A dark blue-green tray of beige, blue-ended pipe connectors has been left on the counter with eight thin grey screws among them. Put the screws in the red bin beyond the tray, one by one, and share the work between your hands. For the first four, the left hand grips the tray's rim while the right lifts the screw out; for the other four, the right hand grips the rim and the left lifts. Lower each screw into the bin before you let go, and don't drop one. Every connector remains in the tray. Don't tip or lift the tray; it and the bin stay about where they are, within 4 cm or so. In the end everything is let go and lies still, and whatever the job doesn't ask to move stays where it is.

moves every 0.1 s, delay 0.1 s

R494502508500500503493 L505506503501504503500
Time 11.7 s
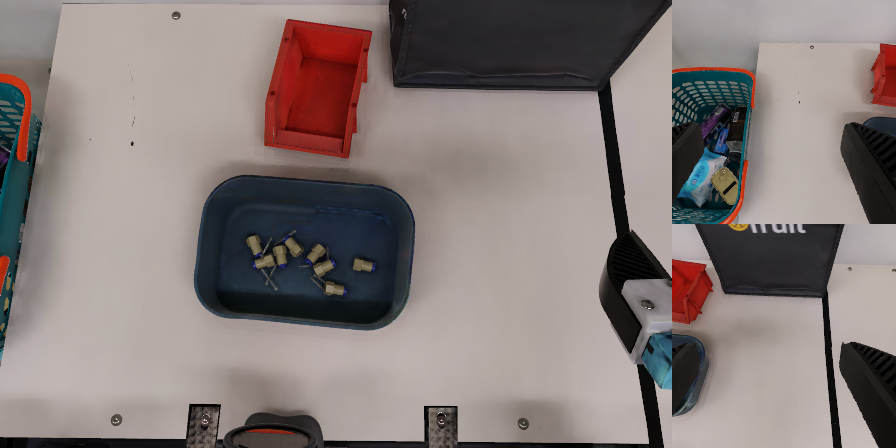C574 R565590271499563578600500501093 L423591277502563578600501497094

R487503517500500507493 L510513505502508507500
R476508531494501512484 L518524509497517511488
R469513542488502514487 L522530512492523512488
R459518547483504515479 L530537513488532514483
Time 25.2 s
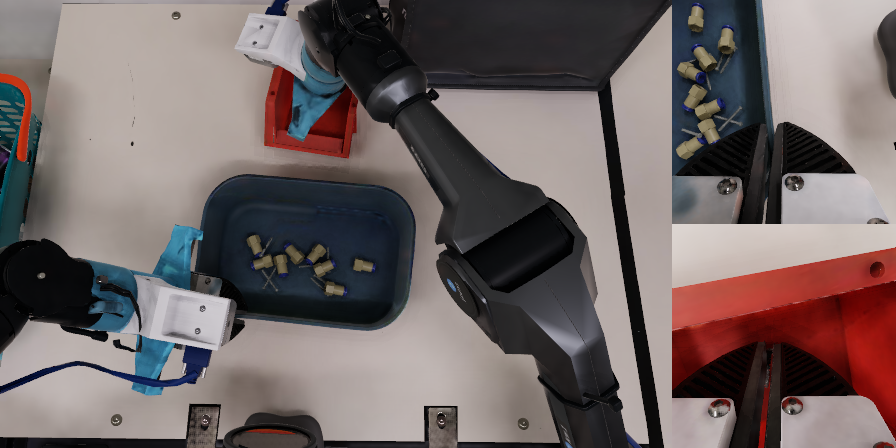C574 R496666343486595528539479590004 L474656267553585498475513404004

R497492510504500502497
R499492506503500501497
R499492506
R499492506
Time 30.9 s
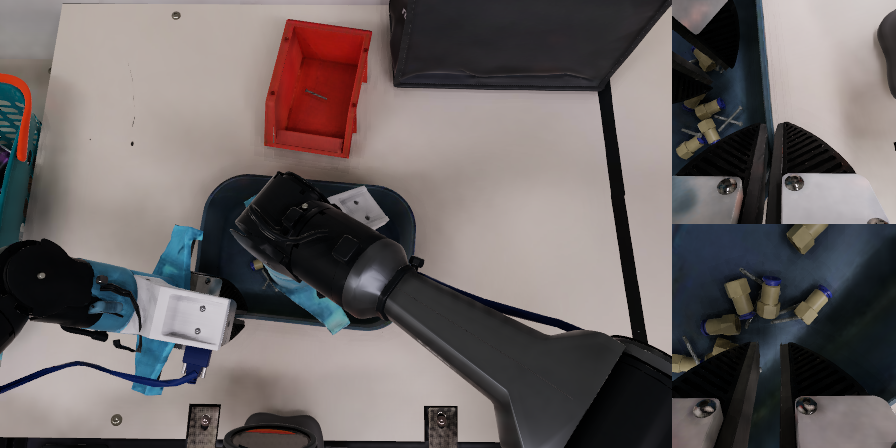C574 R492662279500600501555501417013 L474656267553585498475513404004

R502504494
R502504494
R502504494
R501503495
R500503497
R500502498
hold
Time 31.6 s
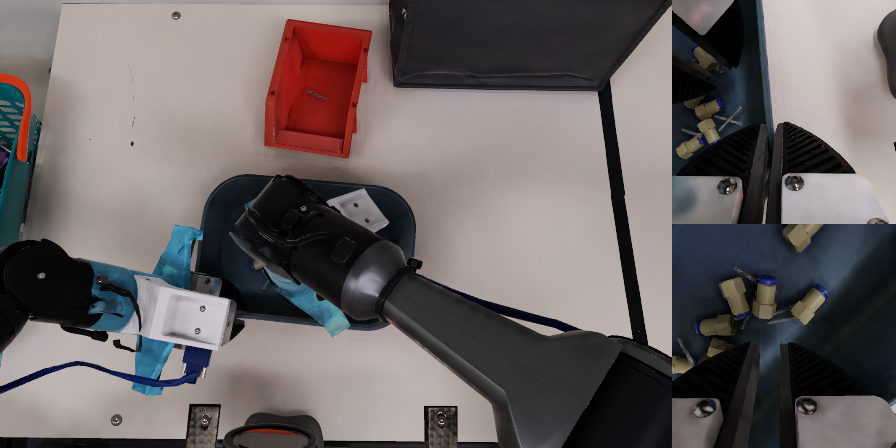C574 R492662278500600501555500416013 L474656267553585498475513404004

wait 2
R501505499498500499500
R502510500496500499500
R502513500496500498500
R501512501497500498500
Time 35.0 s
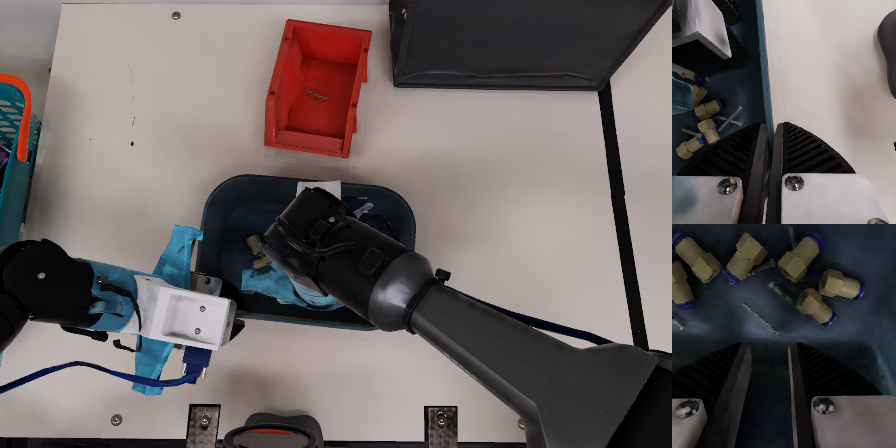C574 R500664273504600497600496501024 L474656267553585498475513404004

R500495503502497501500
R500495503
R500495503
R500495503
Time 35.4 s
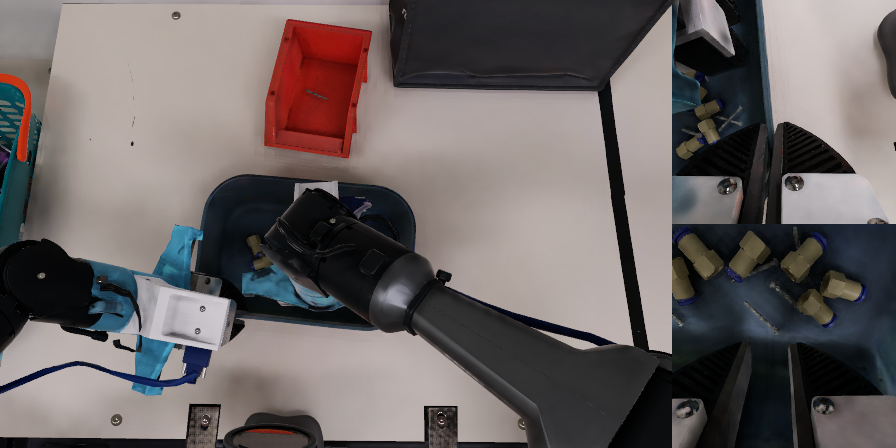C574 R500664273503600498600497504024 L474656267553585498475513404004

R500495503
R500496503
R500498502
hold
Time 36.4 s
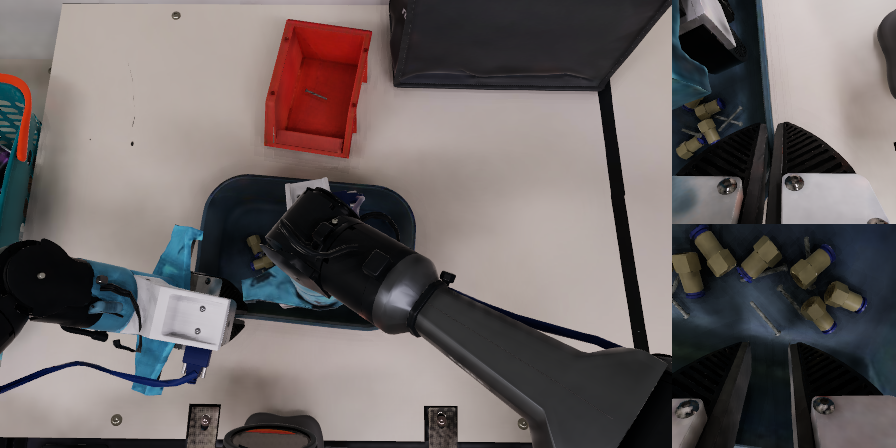C574 R500662273503600499598498518024 L474656267553585498475513404004

R498512503
R499515503
R500516502
R502518500
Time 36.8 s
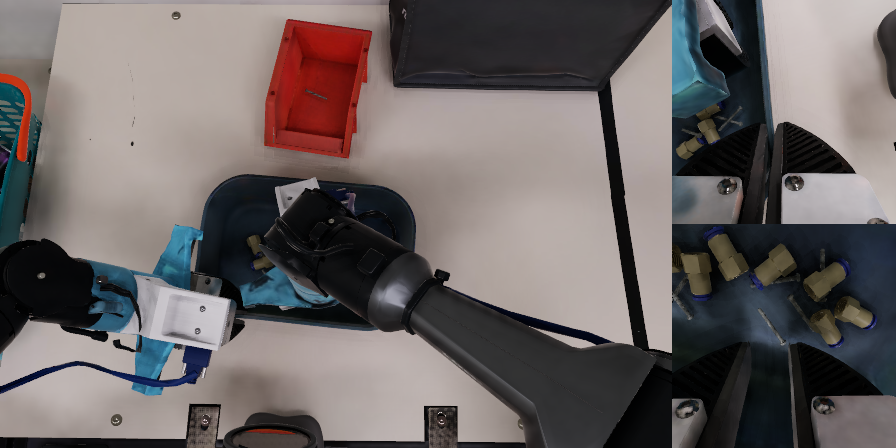C574 R499665274502600500597498523024 L474656267553585498475513404004

R502518500
R503517500
R504513499
R504509498
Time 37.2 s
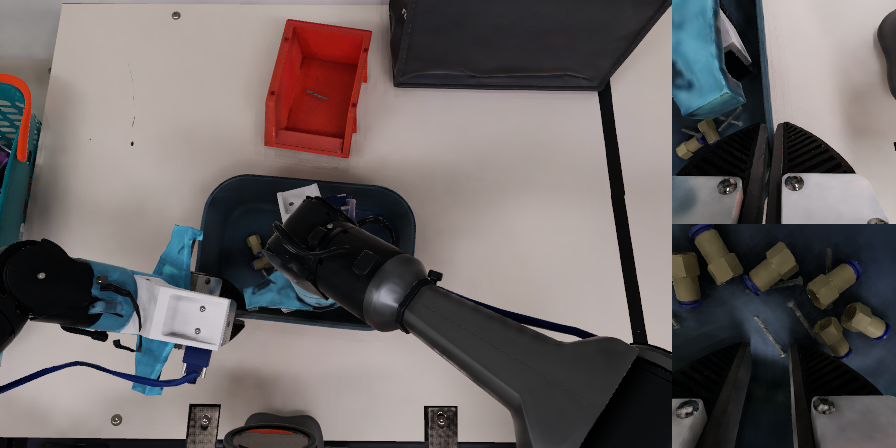C574 R499669274502600500597498523024 L474656267553585498475513404004

R504507498
R504507498
R504507498499500498475
R504507498499500498475
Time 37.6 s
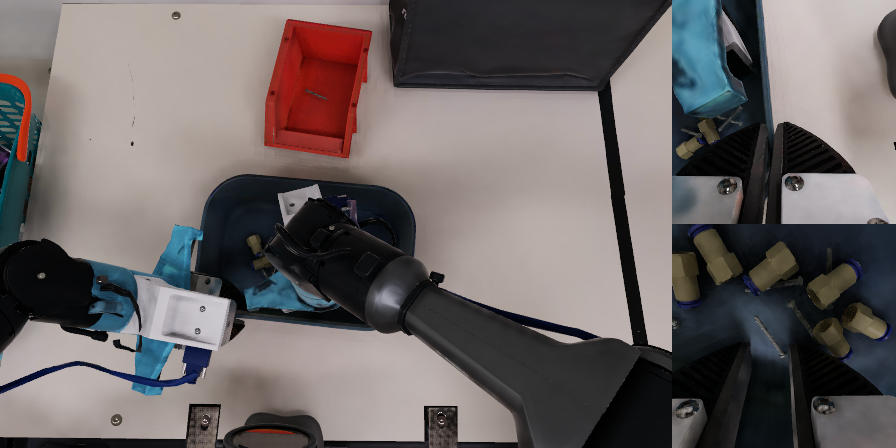C574 R499669274501600500597499523018 L474656267553585498475513404004

R505507498499501498488
R505507498
R505507498
R505507498
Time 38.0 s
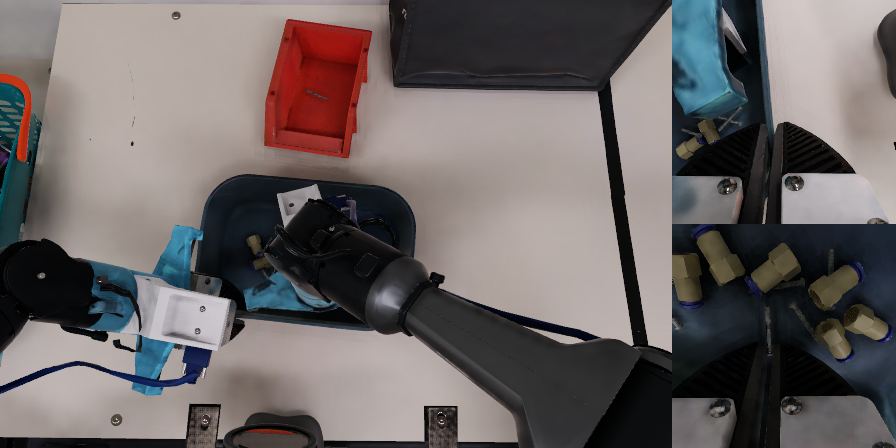C574 R499669274501600501597499523003 L474656267553585498475513404004

R505507498
R505507498
R505507498
R505506498
R505506498
R505506498
R505506498
R505506498
R505495498
R505484498
R504467505501496500497
R501450513504492504497
R497445536511479506497
R497449554515467506497
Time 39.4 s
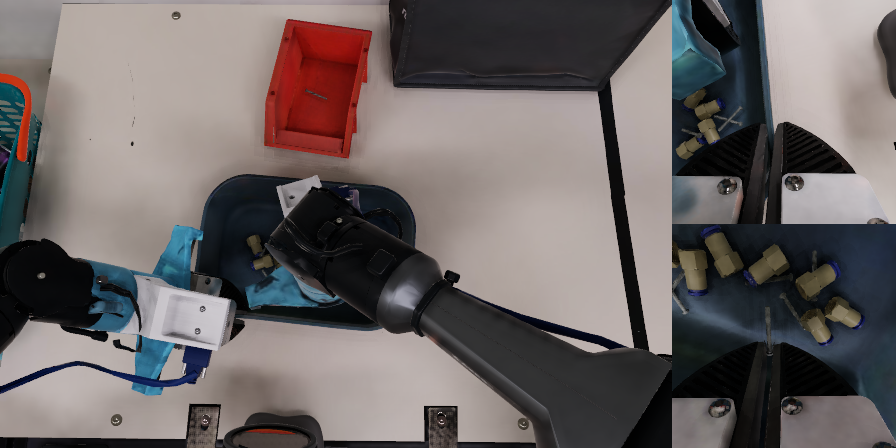C574 R500661276501600502596498529003 L474656267553585498475513404004

R498456568518459505497
R498458574518456504497
R497468578517457502497
R496477580517459501497
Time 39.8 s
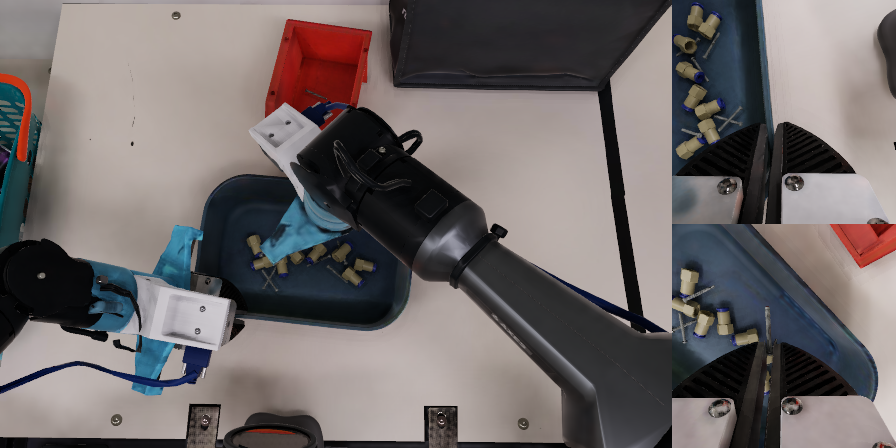C574 R501648297492598517574494567003 L474656267553585498475513404004

R496494580514463498497
R495504580513466496497
R494516574511471495497
R493524567510475495497
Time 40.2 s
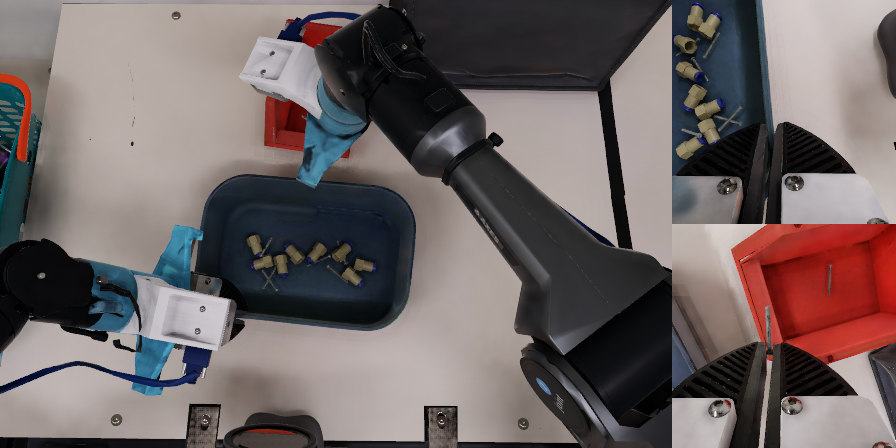C574 R502648323487596526540481590003 L474656267553585498475513404004

R492530548505484497497
R490532533501492499497
R490526520
R490518513499499502497
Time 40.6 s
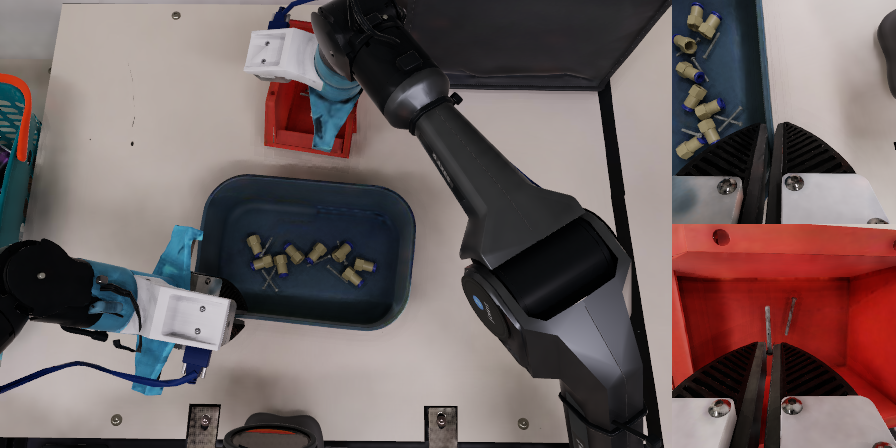C574 R501662338488596526522477595003 L474656267553585498475513404004

R493505509
R494496507501500503497
R496491505502501503497
R497491504502501503497
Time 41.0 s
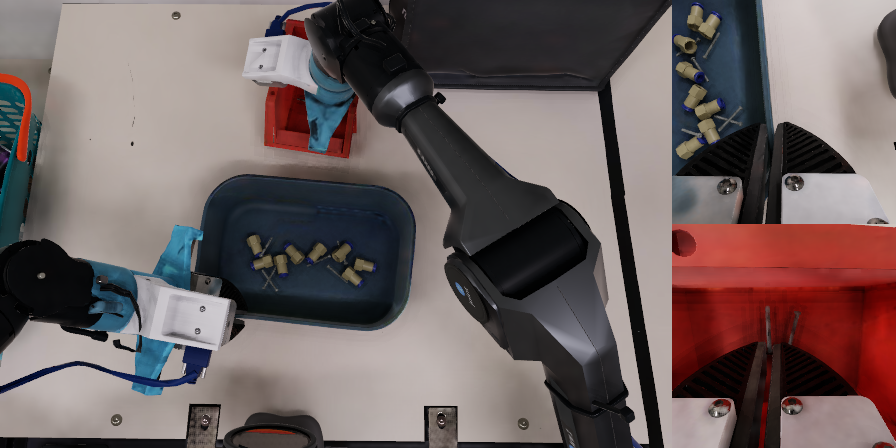C574 R500667339488596525521478595003 L474656267553585498475513404004

R497491504
R497491504
R497491503
R497491503
R497491503
R497491503
R497491503
R497492503
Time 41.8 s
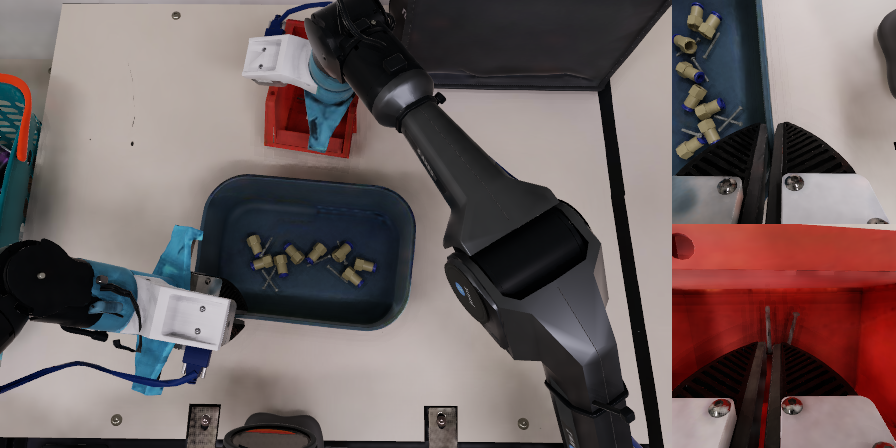C574 R500667340488596525521478595003 L474656267553585498475513404004

R498493503
R499494503
R499494503
R498494503
R498494503
R498494502
R498494502
R498494503
R498494503
R498494503
R498494502
R498494503
R498495502
R499495503501500501514
R499495503501500501506
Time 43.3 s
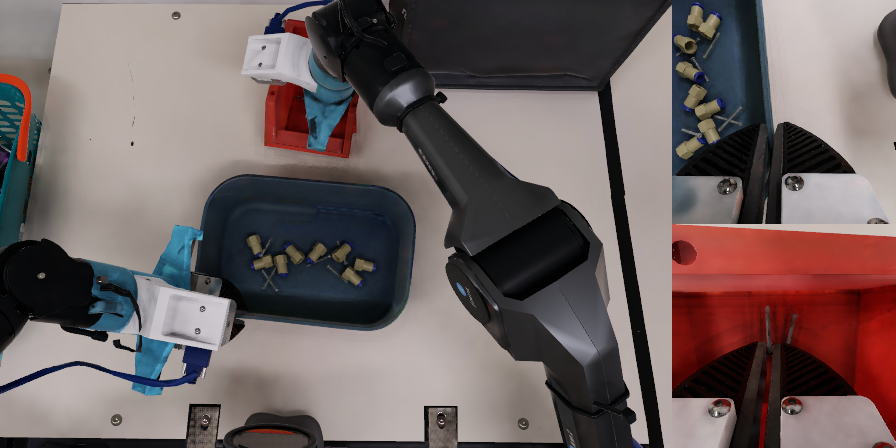C574 R499666340487596525522478595003 L474656267553585498475513404004

R499495503
R499495502
R499495502
R499496501
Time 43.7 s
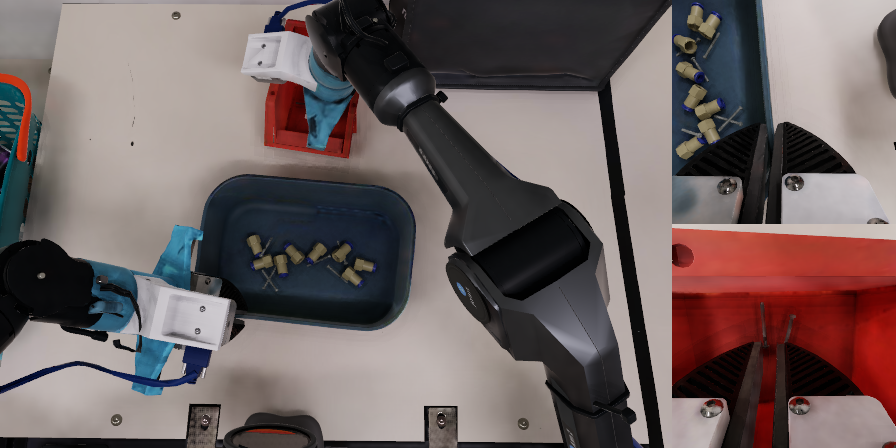C574 R499666340487596526522477595008 L474656267553585498475513404004

R499497501
R501487498
R502478495502500501500
R505463485503500502500
R507453476504500503500
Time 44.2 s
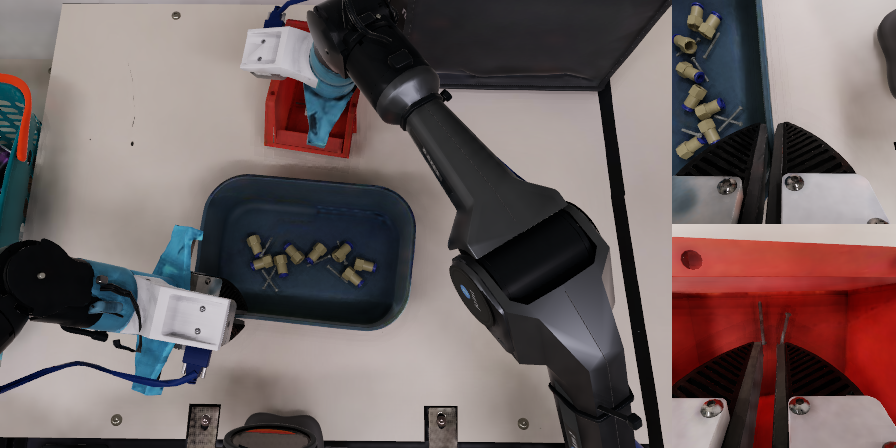C574 R499662340486595527522476595008 L474656267553585498475513404004

R504460457499507504500
R500470441494514504500
R497484428490517504500
R497494422488518504500
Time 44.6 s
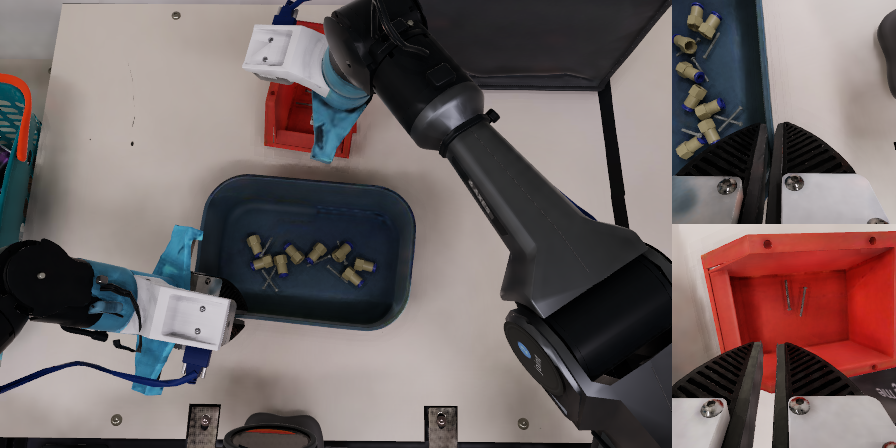C574 R501647326484595528532478592008 L474656267553585498475513404004

R499507421486519500500
R500515423485521497500
R501525429485521495500
R502531433485520493500
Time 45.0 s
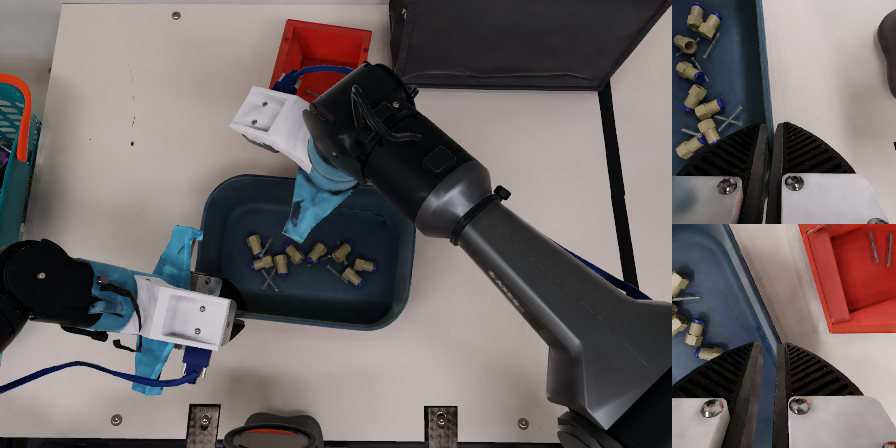C574 R499647304487597519549490586008 L474656267553585498475513404004

R503532445487517492500
R504530455488514492500
R505526472491509493500
R504526483493505493500
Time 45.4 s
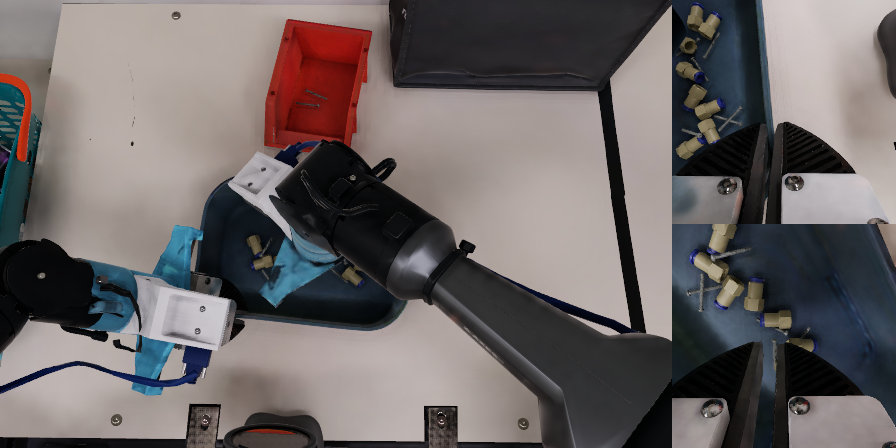C574 R498656284496600506566498575008 L474656267553585498475513404004

R504520490495502495500
R504514493496500496500
R503508494497500497500
R502506495
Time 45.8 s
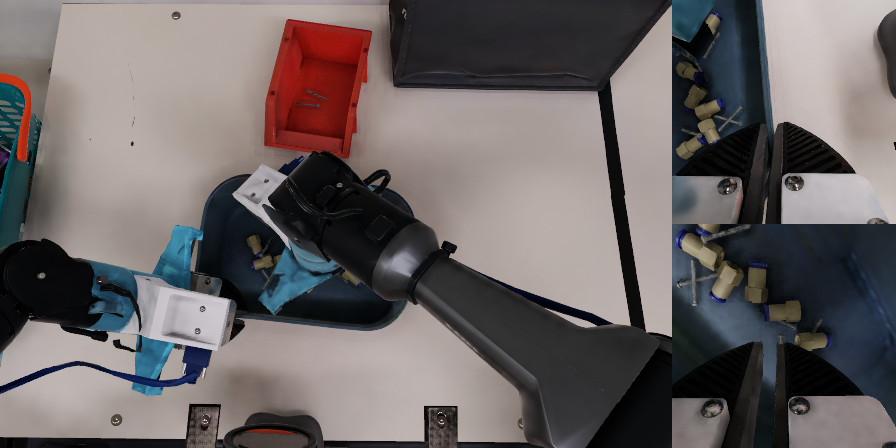C574 R499661282500600503568498573008 L474656267553585498475513404004

R502506495
R501505495
R501505495
R501505495
R501505495
R501505495
R502505495
R502504496
R501502497
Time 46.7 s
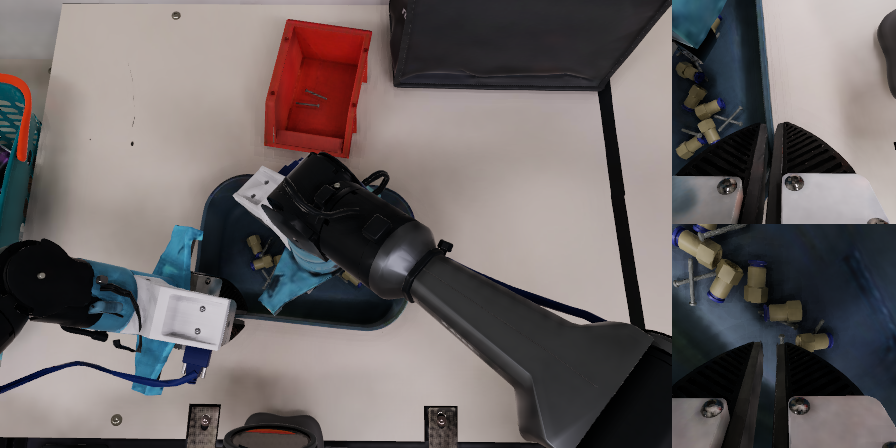C574 R499662282501600502568498573008 L474656267553585498475513404004

R501502498
R501502498
R501502498
R501501498
R501501498
R501501498
R501501498
R501501498
R501501498
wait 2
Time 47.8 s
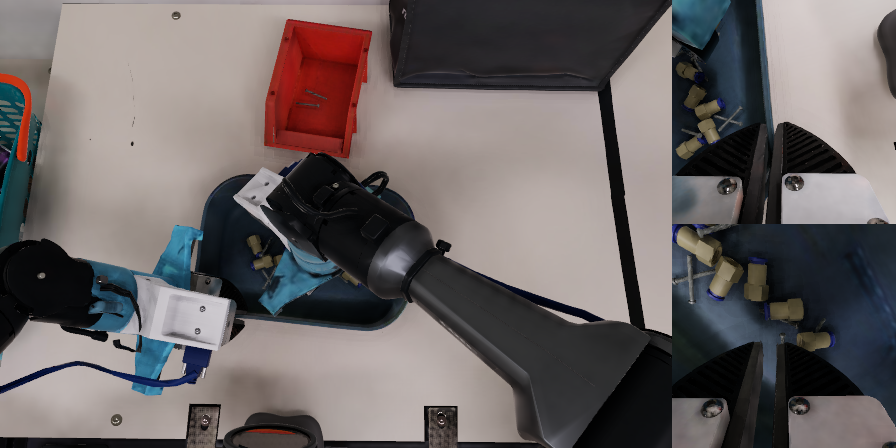C574 R499662281501600501568498573008 L474656267553585498475513404004

hold
R500505498
R499511497
R499514498
R499515499
R499510501
R499506502
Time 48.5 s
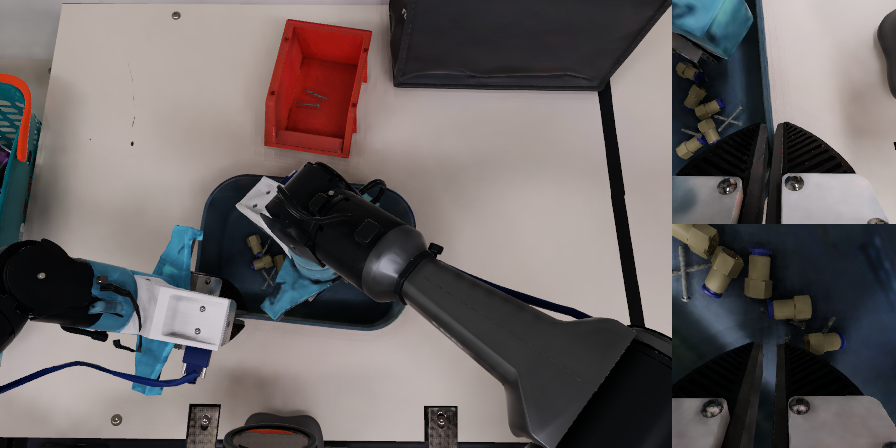C574 R500666280503600500568498573008 L474656267553585498475513404004

R502503505
R505501507
R505501506500500500518
R504501505500500500518
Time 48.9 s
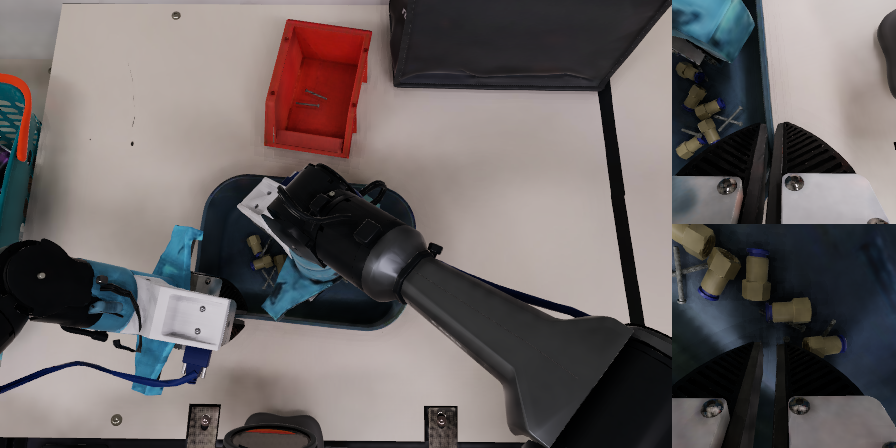C574 R500666280503600500568498573012 L474656267553585498475513404004

R502501504500499500511
R501501503
R501500504
R500500504
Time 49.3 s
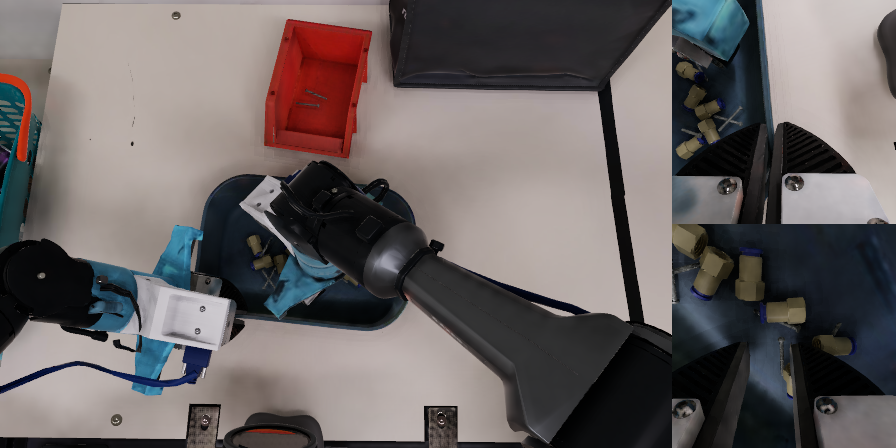C574 R501667281503600500568498573026 L474656267553585498475513404004

R501500504
R500500504
R501500504
R503500501501500501490
R505500498501500501490
R505499498501500501494
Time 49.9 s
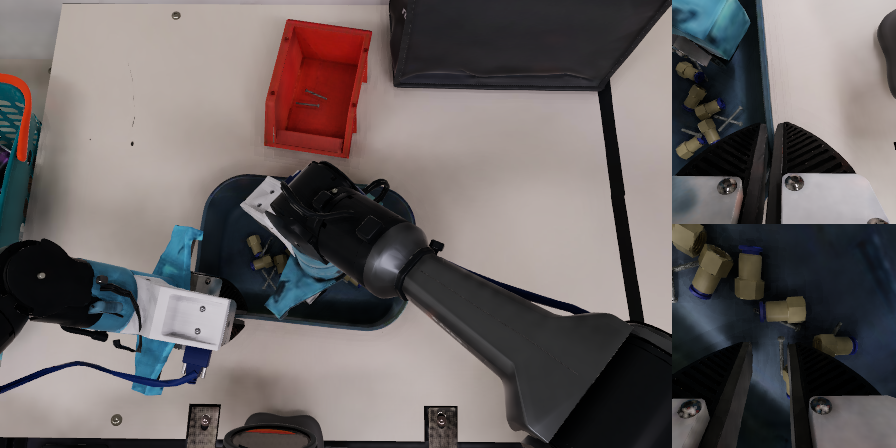C574 R501667281503600499568498574022 L474656267553585498475513404004

R502497501
R500497503
R499497504
R499497503
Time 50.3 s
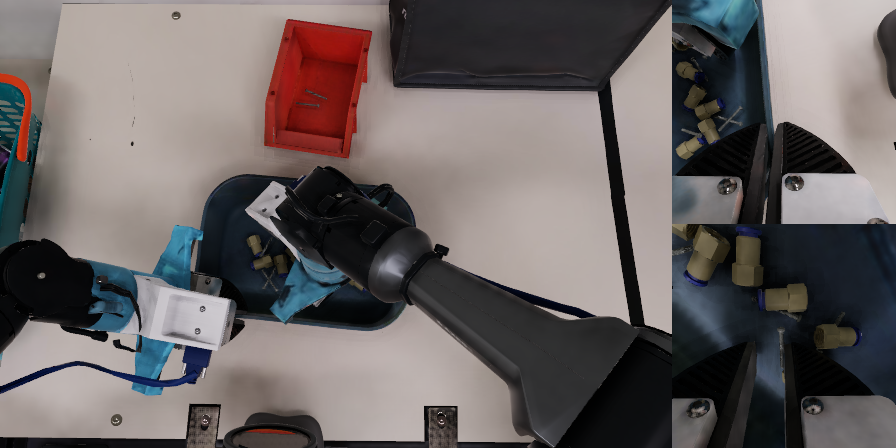C574 R502667279504600499568498574017 L474656267553585498475513404004

R499497503
R499497503
R499497503
R499497503
R500498503
R501499502
R501499502
hold
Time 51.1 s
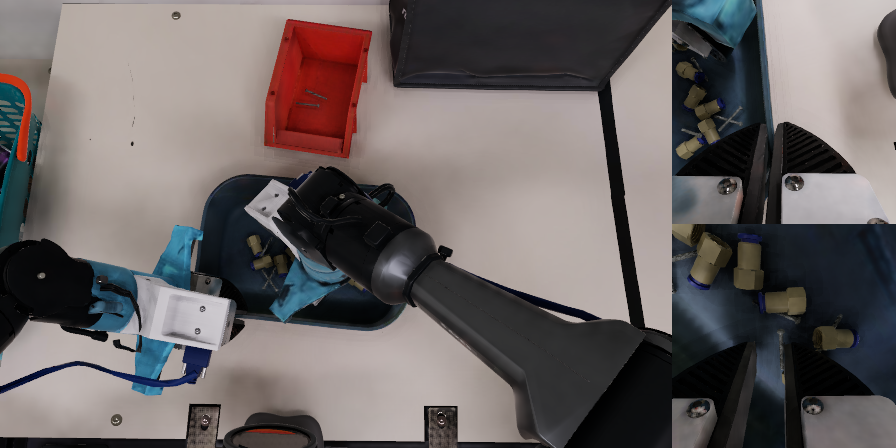C574 R502667280502600500568498574017 L474656267553585498475513404004

hold
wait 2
R501500504500500500515
R501500507500500500515
R500500506500500500508
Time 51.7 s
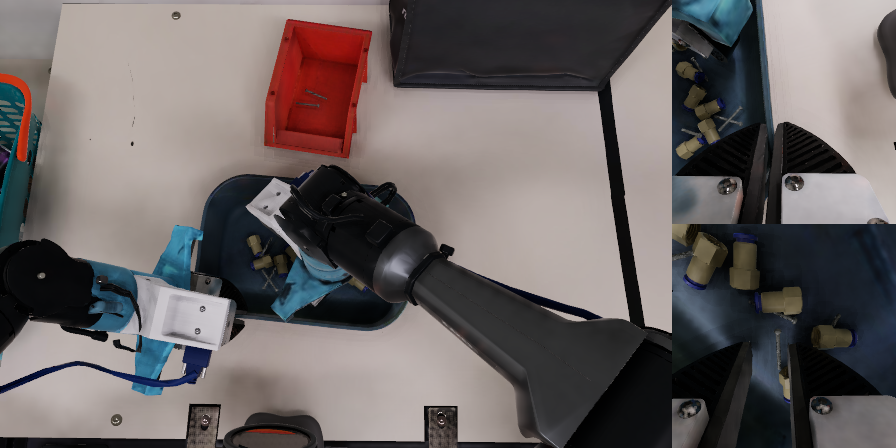C574 R502667280502600500568498573026 L474656267553585498475513404004

R499500504
R499501502500499499483
R498502502500499499483
R499506501500499499490
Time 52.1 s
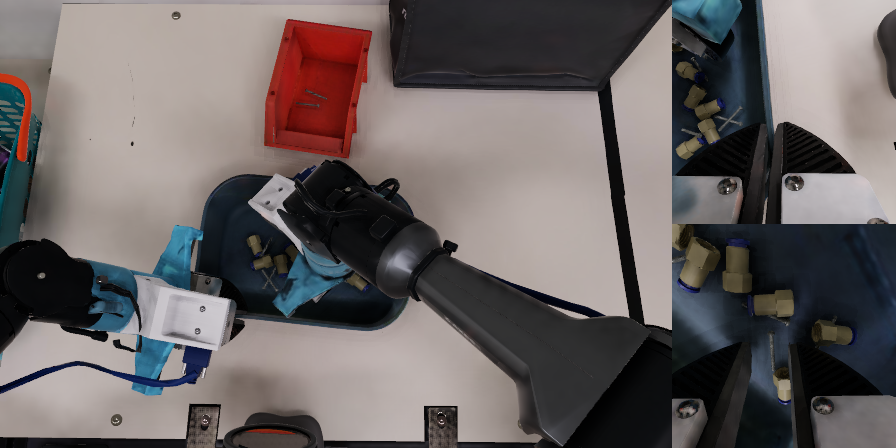C574 R503667281502600500568498573020 L474656267553585498475513404004

R498511501
R499513500
R500514499
R502511497
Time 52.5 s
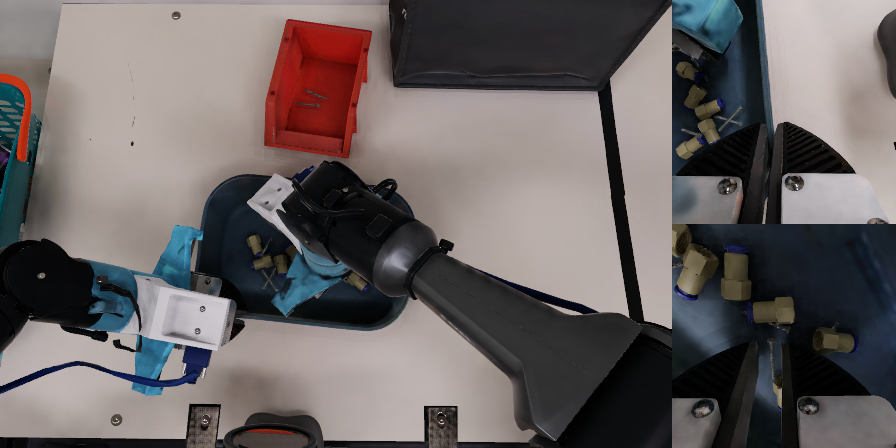C574 R502668282502600501568498573014 L474656267553585498475513404004

R503508496
R503507497
R503507497
R503507497499500499485
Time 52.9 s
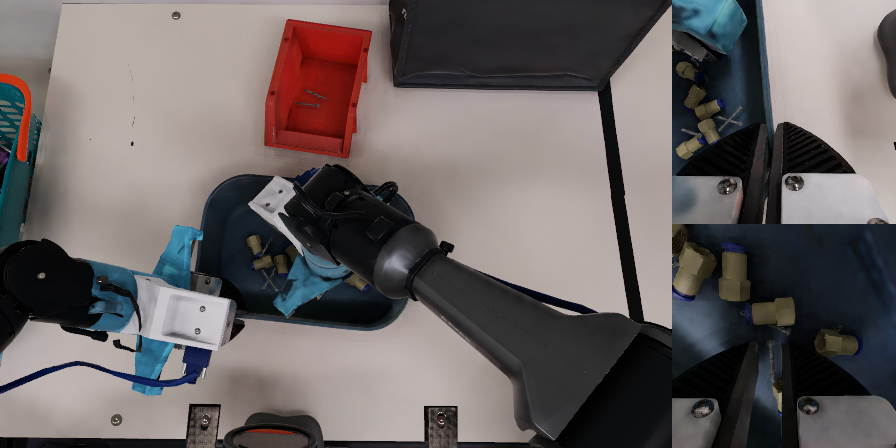C574 R502669282501600501568498573014 L474656267553585498475513404004

R503507497498500499485
R503507497
R503507497
R504507497
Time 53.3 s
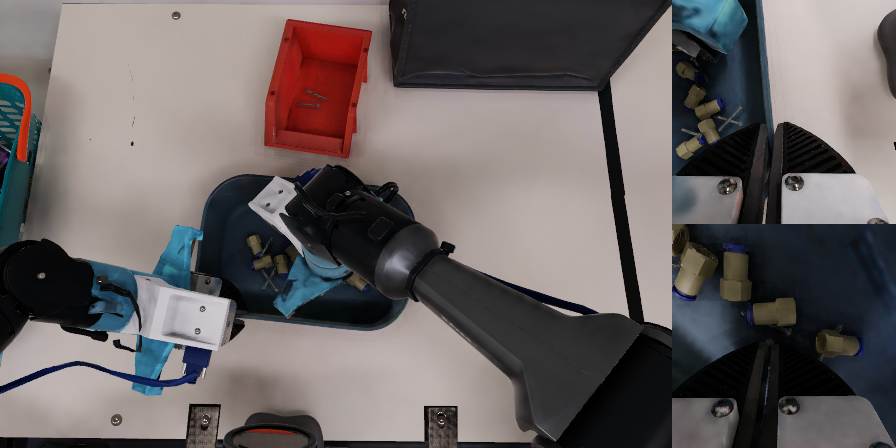C574 R502669282501600501568499573002 L474656267553585498475513404004

R504507497
R504507497
R504507498
R504507497
R503506497
R504506498
R504507498
R503507497
R503506497
R504506498
R504506498
R504506497
R504507497
R504507498
R503506498
R503506497
R504506498
R504507498
R503506498
R503506498
R504506498
R504506497
R503506498
R504507498
R504506497
R504506498
R504497498
R503487497
R502469502502499501499
R500452508505499504499
R495445530511497508499
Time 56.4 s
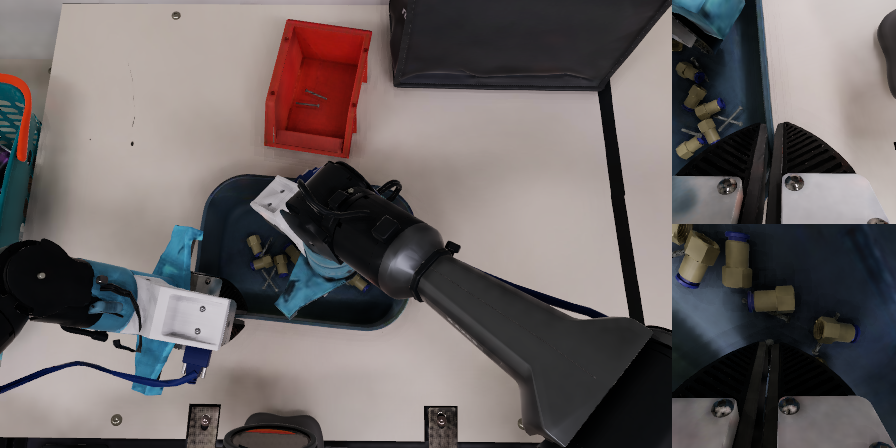C574 R503667281502600500568499573002 L474656267553585498475513404004

R492447547514494510499
R492455561516493510499
R492461568516492509499
R491475572515493506499
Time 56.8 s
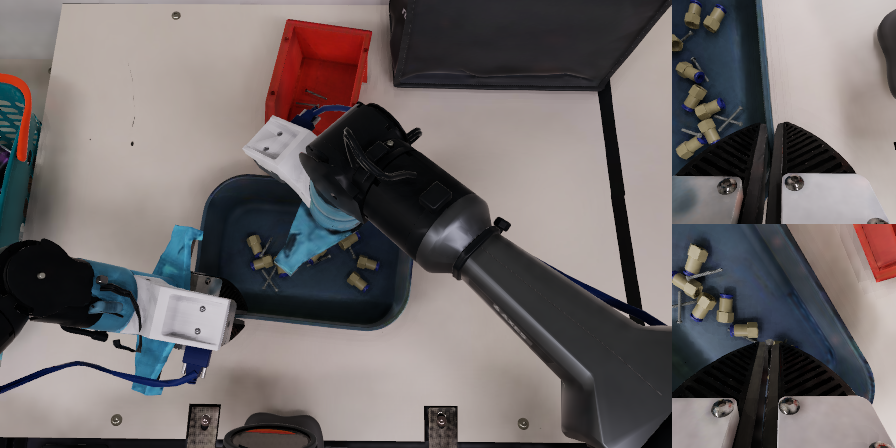C574 R501649295490599514564496576002 L474656267553585498475513404004

R490490575513493504499
R489507574510494501499
R490517573508494500499
R490522568507495500499
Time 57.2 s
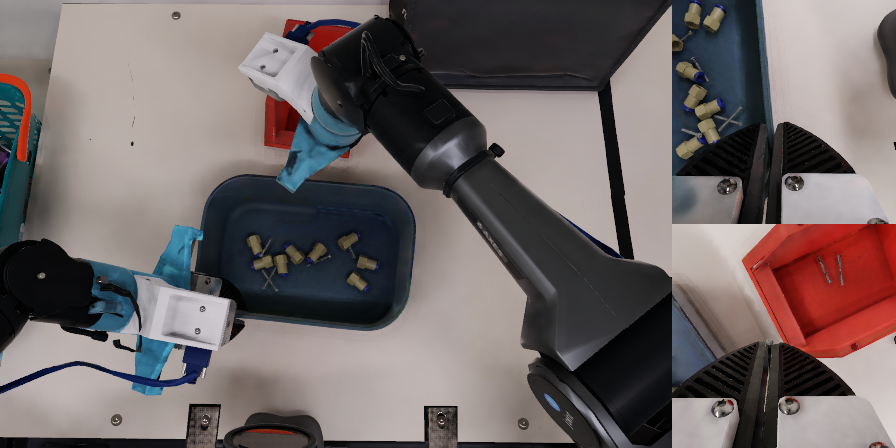C574 R499648320484596525559489580001 L474656267553585498475513404004

R490524563507495499499
R491526549505496499499
R491528535502497499499
R493525520
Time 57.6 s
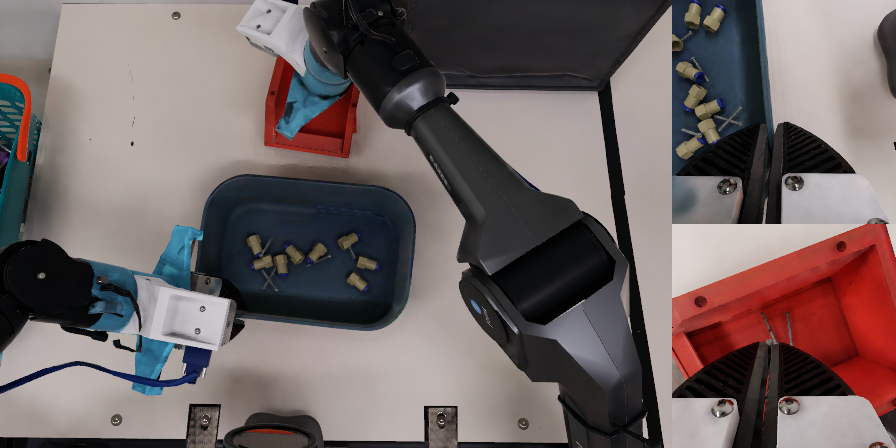C574 R496658339484594529555484582001 L474656267553585498475513404004

R494521512
R496510506
R496501505
R496495506
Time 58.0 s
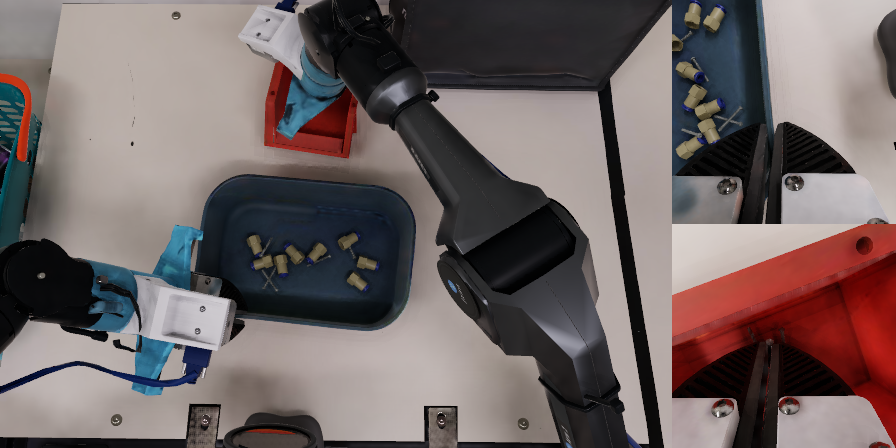C574 R496666342485595527554485583001 L474656267553585498475513404004

R496494506
R496494505
R497495504
R497496504
